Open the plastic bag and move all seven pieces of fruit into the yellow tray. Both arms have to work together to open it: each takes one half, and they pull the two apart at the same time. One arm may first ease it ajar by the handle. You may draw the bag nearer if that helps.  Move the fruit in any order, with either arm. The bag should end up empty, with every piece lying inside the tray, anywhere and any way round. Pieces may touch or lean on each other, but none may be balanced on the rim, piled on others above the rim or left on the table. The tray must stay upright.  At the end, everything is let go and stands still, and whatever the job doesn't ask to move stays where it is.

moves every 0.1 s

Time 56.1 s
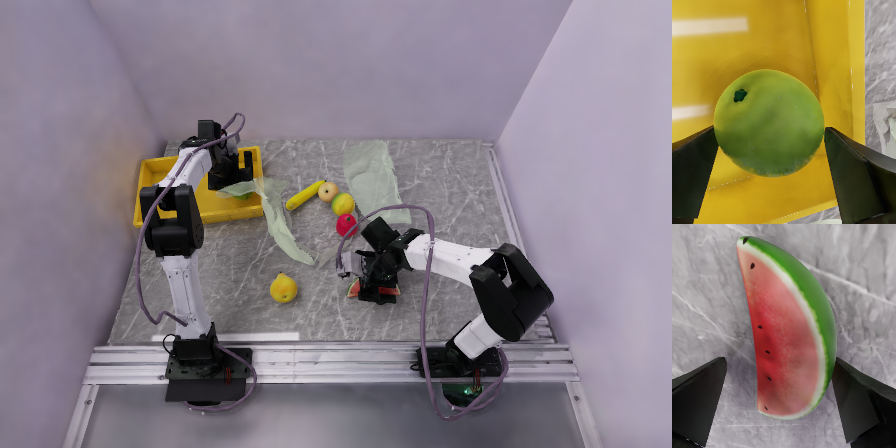C560 R529741337466594495493503600084 L427729412519588543598480498086

R511452494497502500500 L501459485494501500500
R510434503501507505500 L501452483494501500500
R512426507503511508500 L502448483494501500500
R514424506503514510500 L506448482496502501500
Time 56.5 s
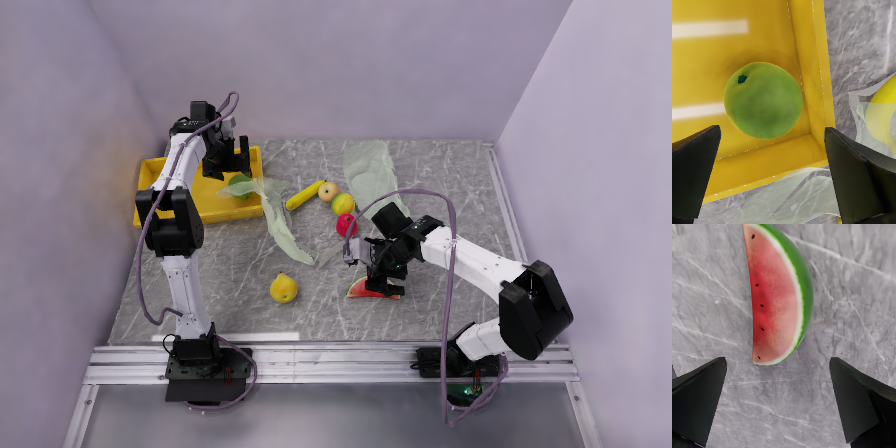C560 R533724339462593501500499600084 L427713413519588544598480498086

R515424504502516511500 L510450483497504501500
R514427505502518512500 L522455484499508502500
R515429506502519513500 L531454486502511502500
R516435507503520514500 L547457488506516503500
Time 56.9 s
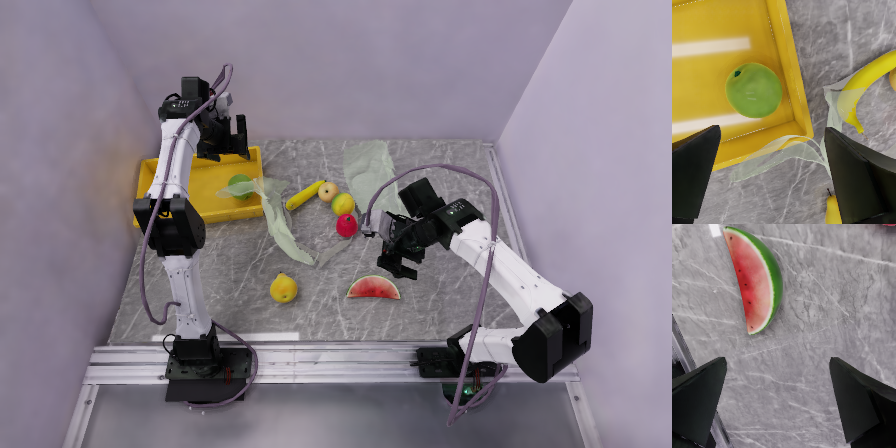C560 R538703343454588514518494598084 L431694413520584551598481492086

R516439508504520515500 L557461488508520504500
R513448506504518514500 L556473484507520504500
R510455506504516514500 L551476482507519504500
R508460506504514513500 L545477481508517503500
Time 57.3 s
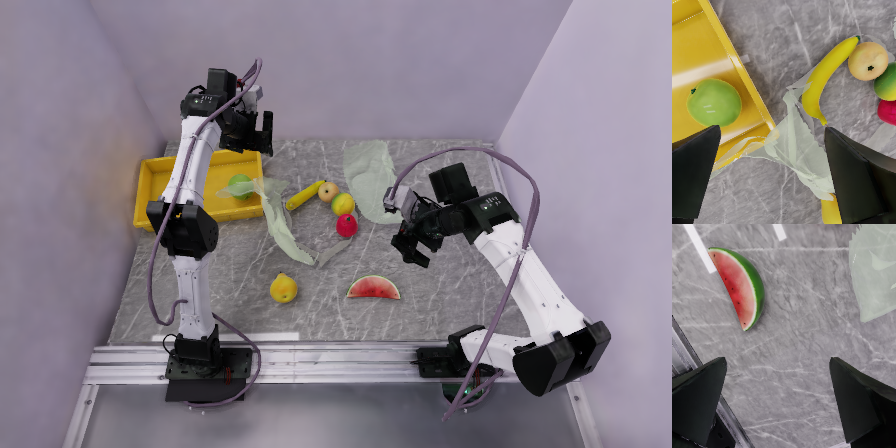C560 R543690346449582527537492592084 L448688411528581551595485473086

R504470504503510510500 L529477484507512503500
R504470505504510510500 L530477484508512502500
R504468506505510511500 L533479483508513502500
R507464509506512512500 L541482479508516503500
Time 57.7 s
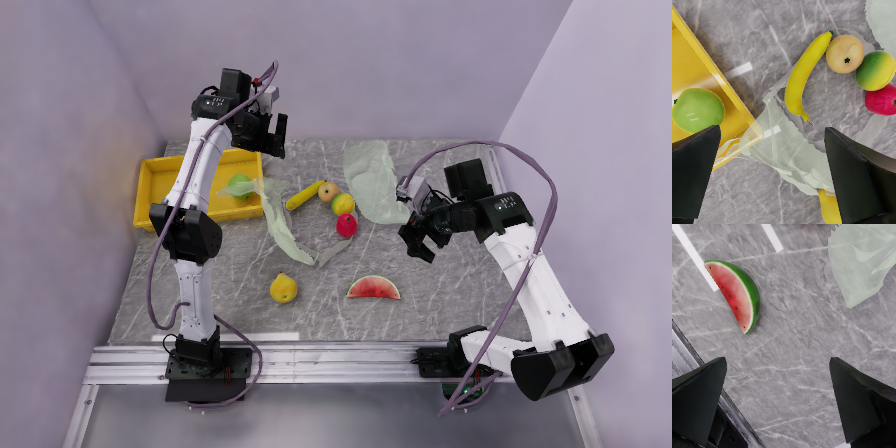C560 R546685348448578534548494588084 L457685408532579552592487462086

R505467508506509510500 L534485481507513503500
R504467507506509510500 L535486480507514503500
R505468507506509510500 L533489480507513503500
R508466509507512511500 L536491477507515503500
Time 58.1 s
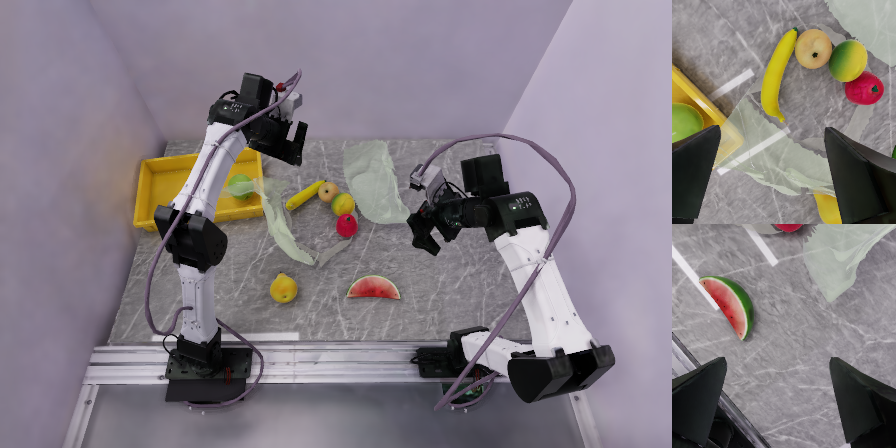C560 R550680350447574542557495582084 L469684403538579549586490450086

R505469507507509510500 L527491481506511503500
R505469507507509510500 L530490478507513503500
R505467509508510510500 L530491477507513503500
R508464512509512511500 L534495472507515503500
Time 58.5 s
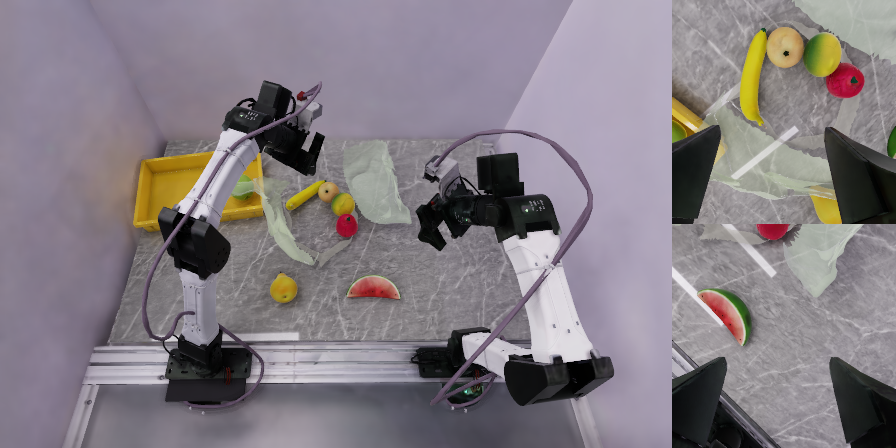C560 R553676351448571549566497575084 L479685397542578546579493439086

R505468511509509509500 L525493478506511502500
R505467512510509510500 L527494476507512502500
R506466513511510510500 L526495475507513502500
R509463515512512511500 L529499469507515503500
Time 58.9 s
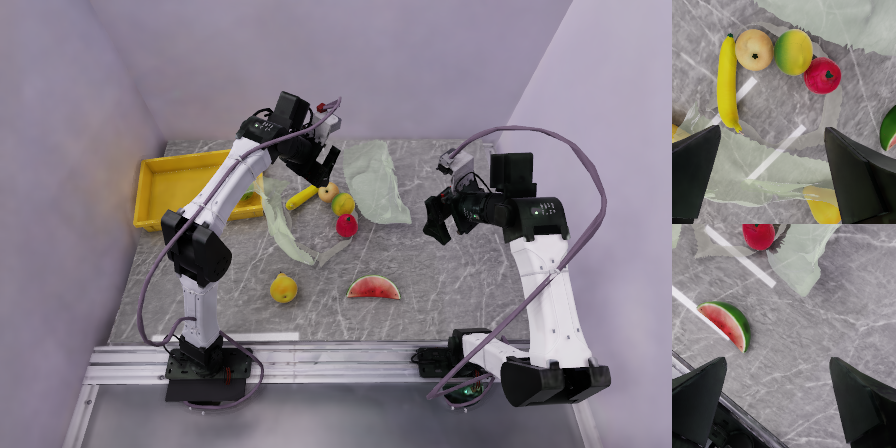C560 R556673353450567555575500567084 L488686390546578542571496430086

R506465514512509509500 L522496476507512503500
R506464514513509509500 L525497474507513502500
R507465515513510509500 L524499473508512502500
R510464516513512510500 L525504468507514502500
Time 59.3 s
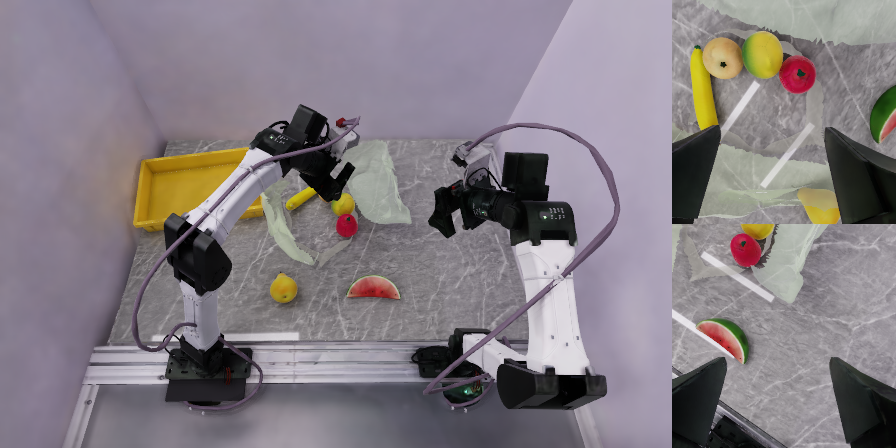C560 R560668355453562563582503558084 L496689383550578537561498421086

R507467514512509508500 L518500475507511502500
R507469514513509508500 L521500475508512501500
R508470515513510508500 L520502474509512501500
R512469516514512509500 L522508468508513501500
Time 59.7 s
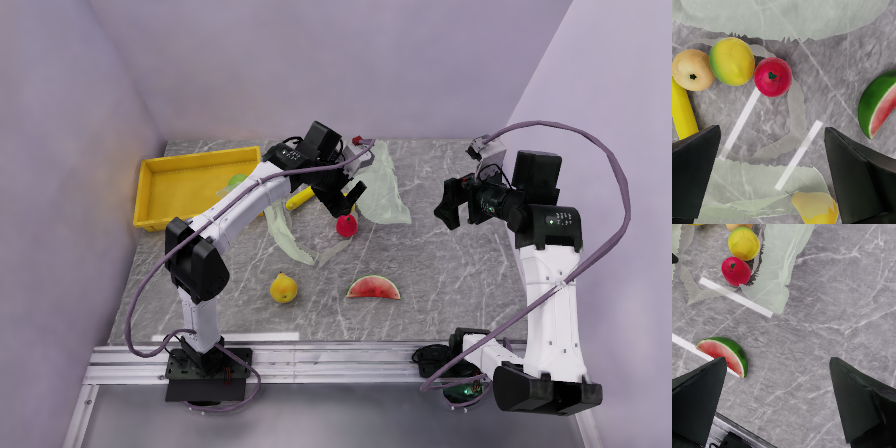C560 R563664358457555571587505549084 L504692374553578533551501414086

R509474514512509507500 L516503475508510501500
R510481514511510507500 L519504475508511500500
R511486515510510508500 L517507476509511500500
R515488516511513509500 L518513471509512500500
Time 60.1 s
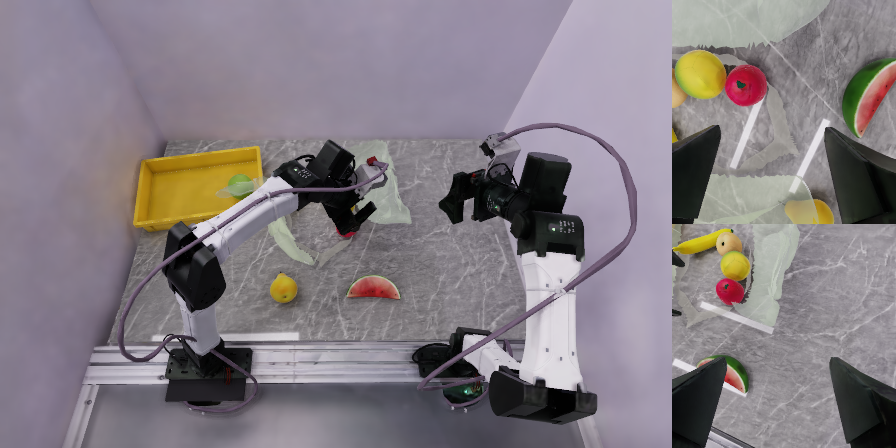C560 R566663360461549578591509540084 L510697366556577529541504409086

R512485515510511507500 L513508478508509500500
R512488515511511506500 L515509477508510499500
R514492515512512506500 L514511478509510498500
R517499515511513506500 L512516475509510498500
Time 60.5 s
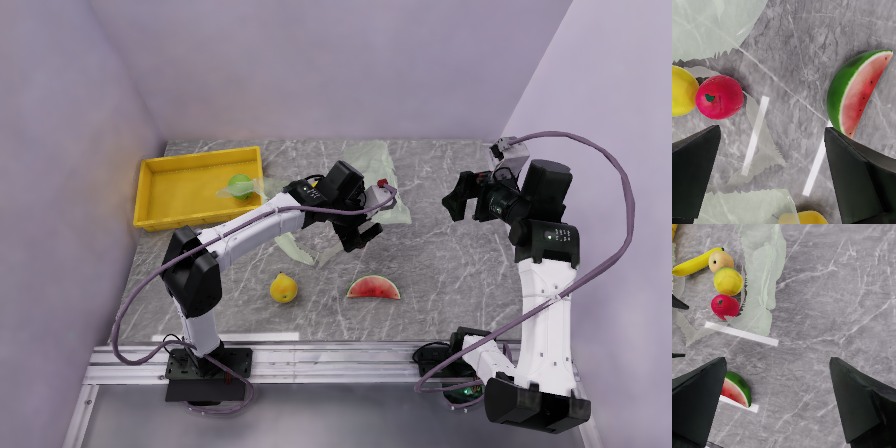C560 R569665362466545583594514531084 L515704358559577525531507405086

R517501512509513505500 L511521472509510498500
R515499511509511504500 L513522471509511497500
R512497510508509503500 L510517477509509497500
R510493509507506502500 L506517479509508497500
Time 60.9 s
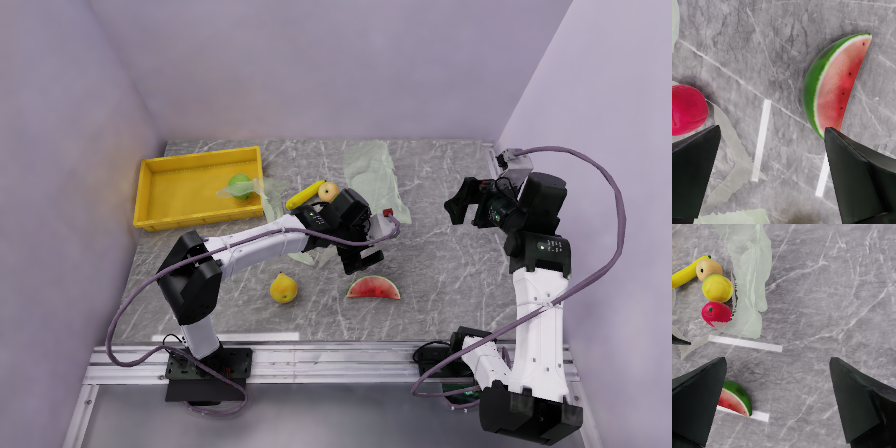C560 R572670362472543586596518522084 L518714349561577520521509403086

R508487509508504500500 L504514480509508497500
R506484509508503500500 L501514479508507497500
R505486508507502499500 L501509483507506498500
R504487507507502499500 L499506487506504498500
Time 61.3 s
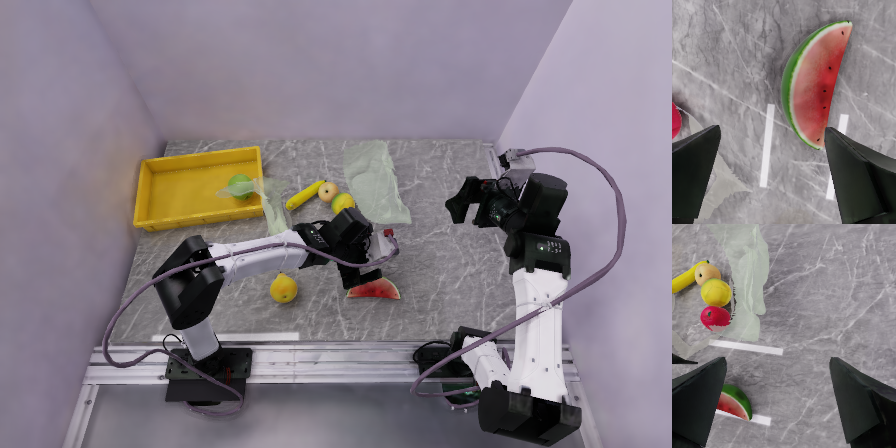C560 R572670363473542587596518521084 L518720342563576518514511402086

R504487507506502499500 L497504490505503499500
R504488506506502499500 L495505490505503500500
R503491504504502500500 L494504490504503500500
R502494503503501500500 L494503491504502500500
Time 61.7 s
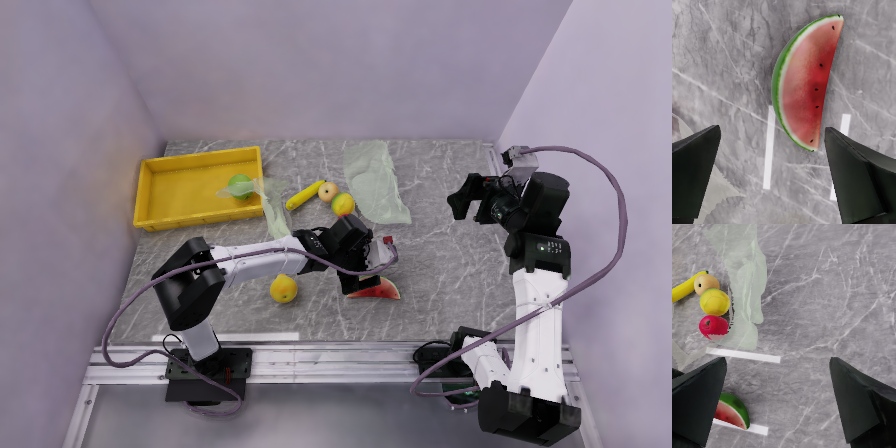C560 R573667365474538589596517520084 L518723340563576517512512401086

R501497501 L494503491504502501500
L494502491504502501500
L494503491503502501500
L493502492503502501500
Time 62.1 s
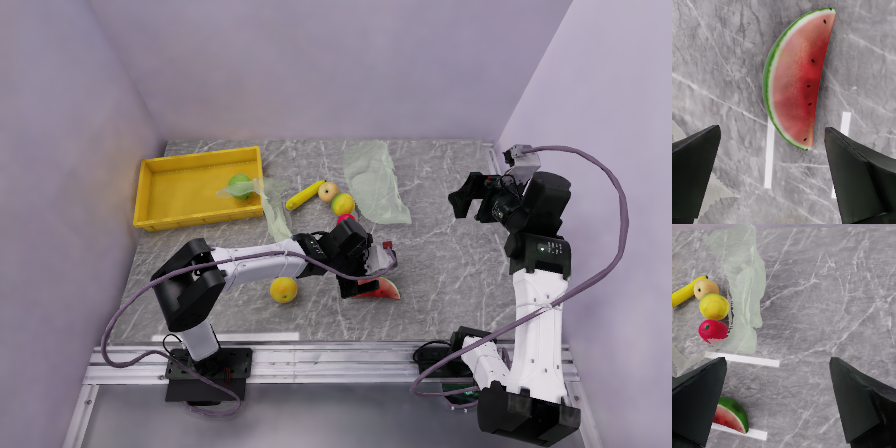C560 R574666365475536590597517520084 L517725338563576516511512401086

L494501495503501501500
L495498496504501500500
L496497496504501500500
L495498496504501500500
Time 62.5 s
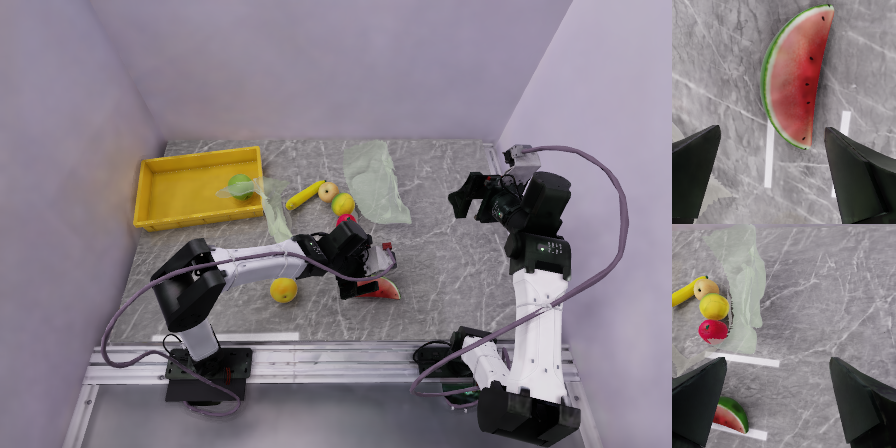C560 R574666365475536590597517520084 L517725338563576516510512401086

L495498496503501500500
L496498497
L498498500
hold
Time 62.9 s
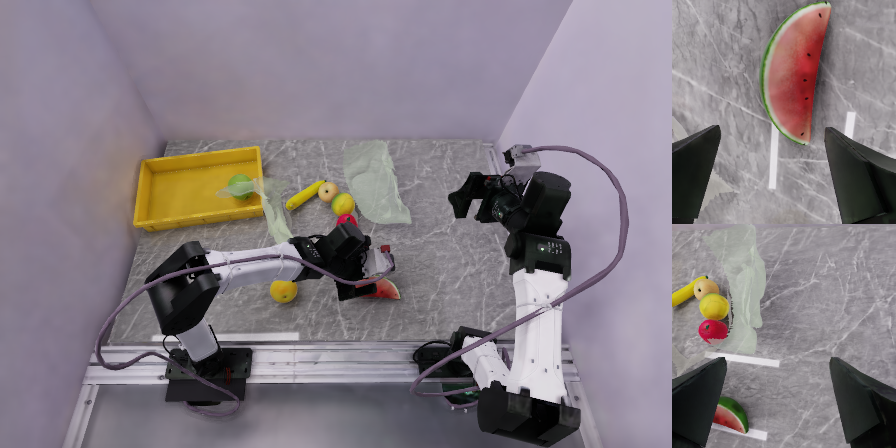C560 R574666365475536590597517520084 L516724337563576517510514401086

L499502500
L499502499
hold
hold
L509507499501499499500
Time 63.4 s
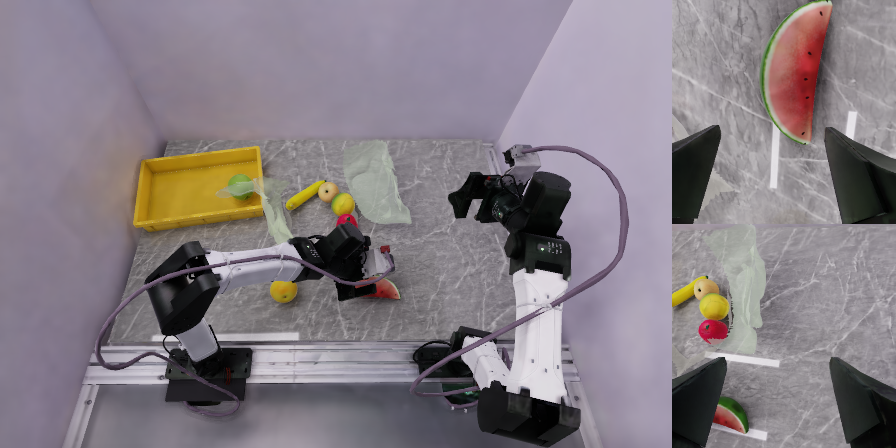C560 R574666365475536590596517520084 L516724337563576518510515402086

L518513499501499497500
L526524499
L530537500
L525541502498498502500
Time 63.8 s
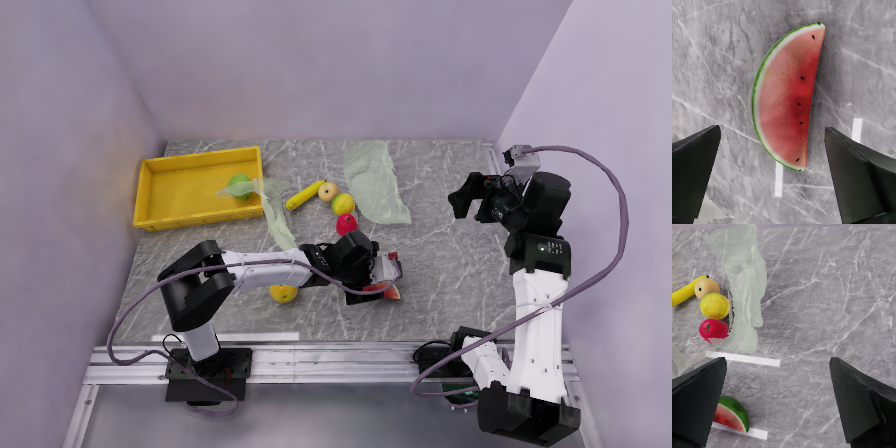C560 R573667365475537589596517520084 L523730336564574518508517402086

L521535504498498502500
L519522506
L520513509499497499500
L518505508499498498494
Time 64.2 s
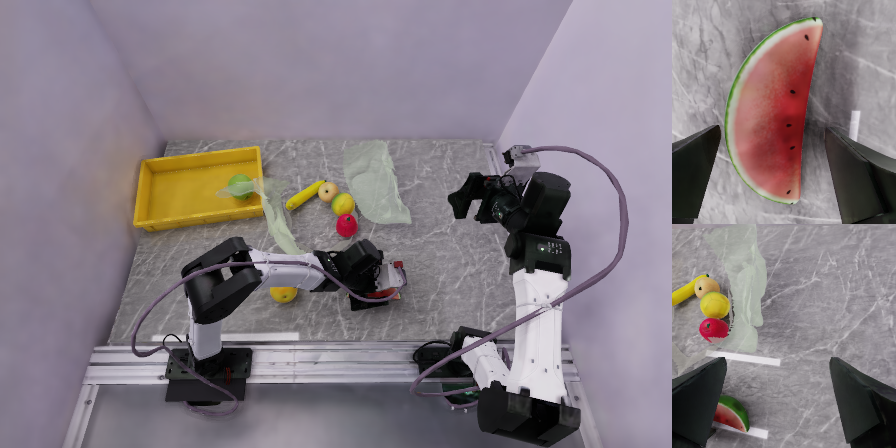C560 R573667365475537589596517520084 L525739336562577517507516402086

L515502507499498498494
L509501504499498498488
L507502503499498499488
L507502503498498499488
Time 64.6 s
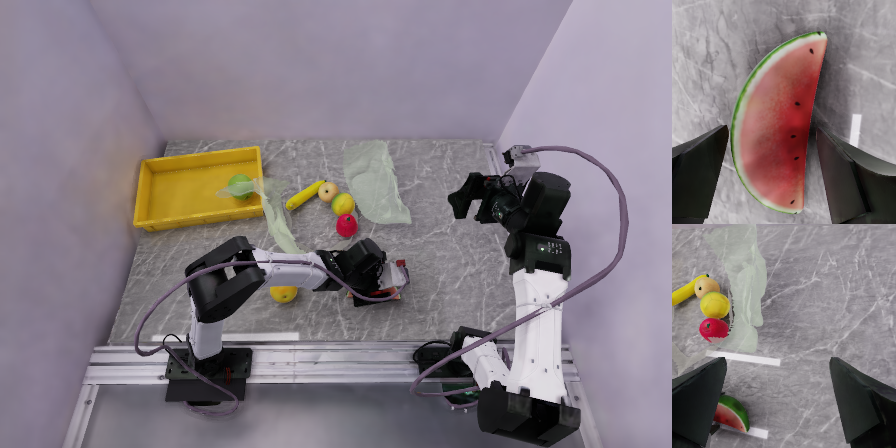C560 R573667365475537589596517520084 L527738337563576517508516402071

L506503503498498499488
L506503503498498499488
L504501502499499500488
L502501501499499500488
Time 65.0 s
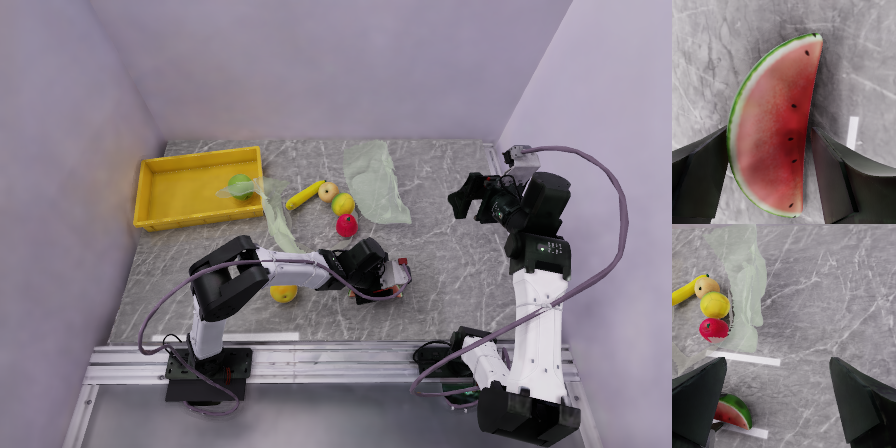C560 R573667365475537589596517520084 L528739337563576518509515402064

L500501500499500500494
L499501500500500501494
L496496498499500502494
L493491496498500504504
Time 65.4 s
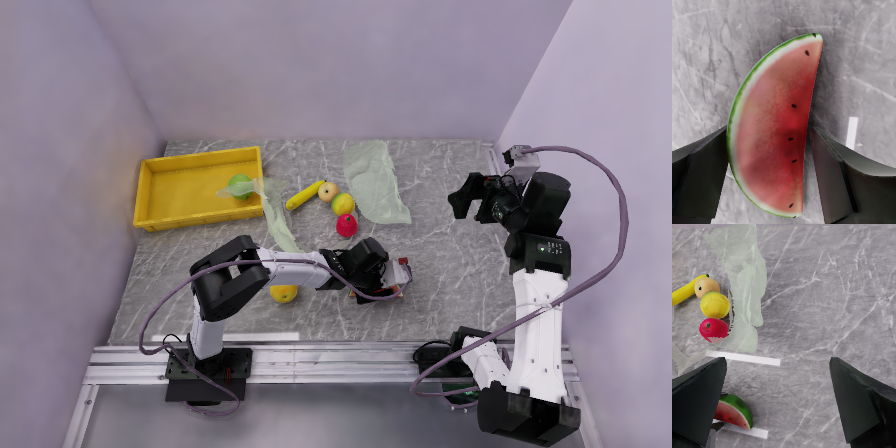C560 R573667365475537589596517520084 L529739337563576517510515402064

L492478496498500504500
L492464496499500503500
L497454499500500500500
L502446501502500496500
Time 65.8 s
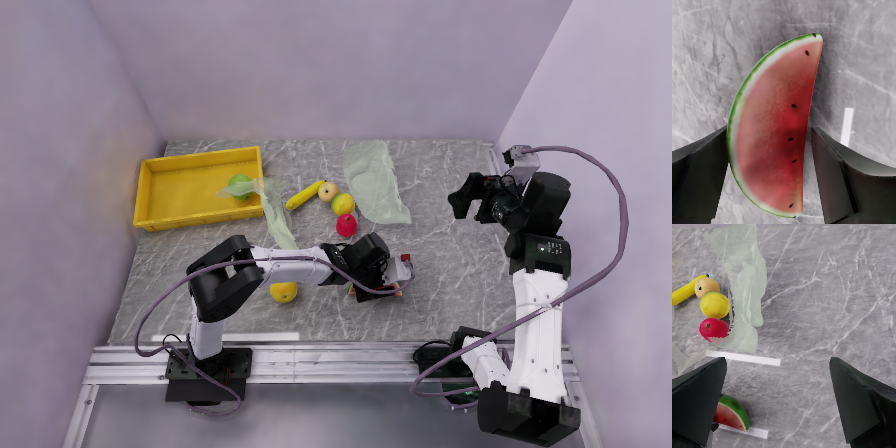C560 R573667365475537589596517520084 L528733337560578516509513401064

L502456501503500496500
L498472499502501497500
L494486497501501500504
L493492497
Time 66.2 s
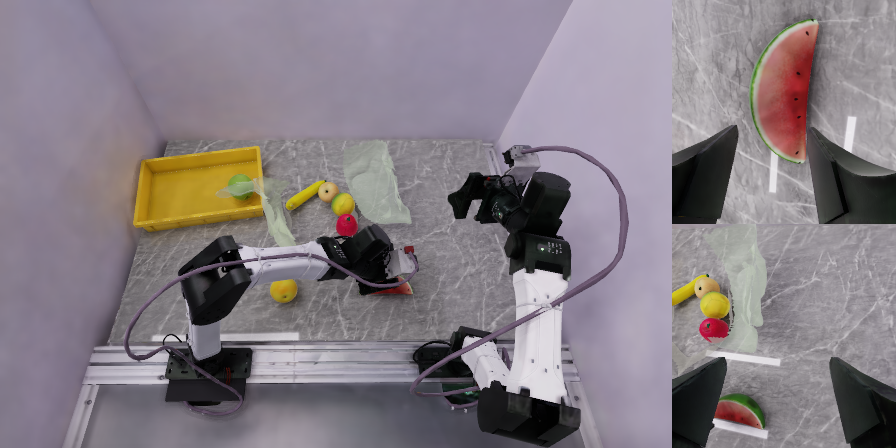C560 R573667365475537589596517520084 L530726338563576517510515402056

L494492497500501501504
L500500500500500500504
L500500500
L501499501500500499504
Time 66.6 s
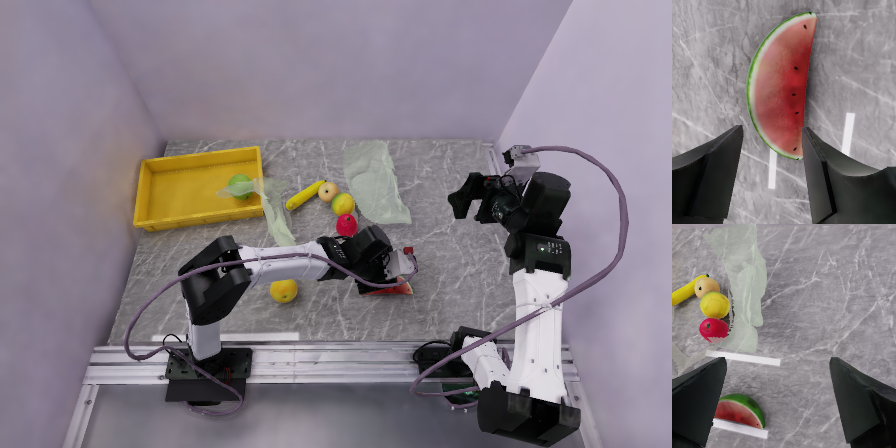C560 R573667365475537589596517520084 L529727338562577517510514401048

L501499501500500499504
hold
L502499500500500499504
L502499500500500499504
